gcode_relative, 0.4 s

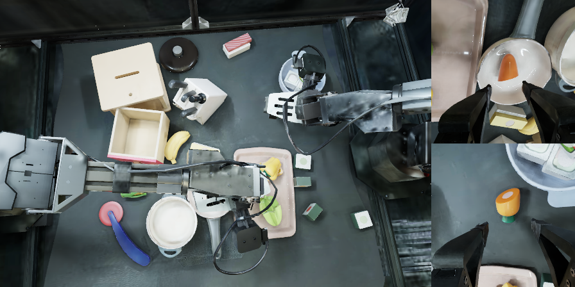R 138 -204 59, 36 12 -92, -15 -97 -18, 51. L -53 -34 66, -1 18 -98, -18 97 18, 37. Camera -97 -12 714, 24 -3 -97, -9 -100 1

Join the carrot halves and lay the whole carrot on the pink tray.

T1 G91 G1 X6.6 Y2.5 Z-18.1 A0.4 B-0.5 C0.0 S51.8
T2 G91 G1 X-1.7 Y3.4 Z-15.8 A0.1 B-0.4 C0.6 S36.7
